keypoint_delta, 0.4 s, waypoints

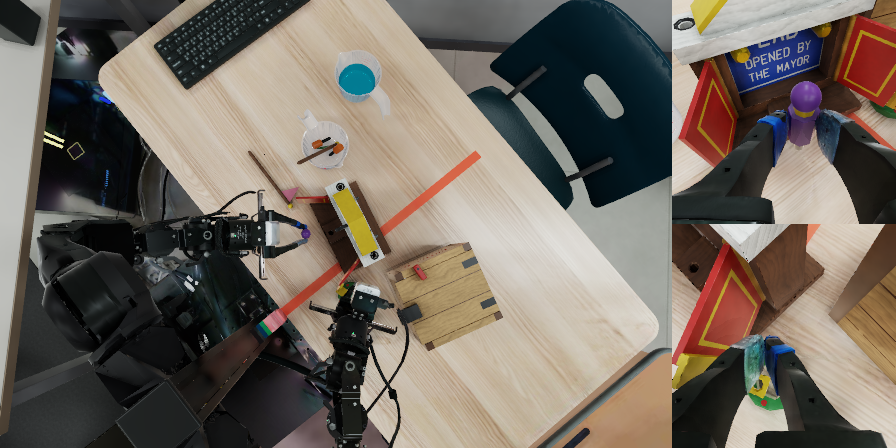R 43 994 -57, 15 72 68, 95 8 -29, 0. L -61 971 43, 93 37 3, 3 2 -100, 19. Camera 1074, 0 100 6, 100 0 0

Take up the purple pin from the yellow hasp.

R500500500 L482445568482523475492522436
